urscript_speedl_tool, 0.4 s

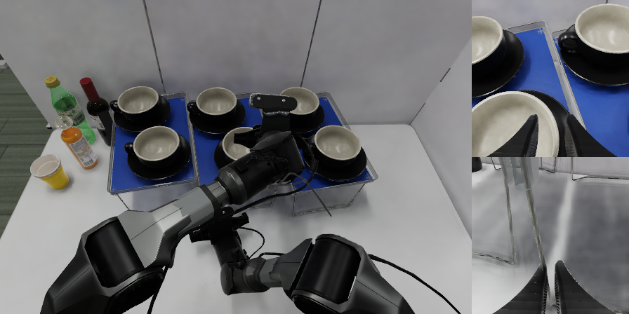R -64 691 368, -32 34 88, 94 0 34, 5. L 68 493 445, 1 63 77, 100 6 -7, 21. Camera 732, 0 79 61, 100 0 0

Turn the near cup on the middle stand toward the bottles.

speedl(in_tool([0.000, 0.000, 0.000, 0.00, 0.00, 0.00]), a=5) # right
rq_move(255) # right
speedl(in_tool([-0.007, 0.005, -0.002, 0.02, -0.01, 0.00]), a=5) # left
rq_move(199) # left
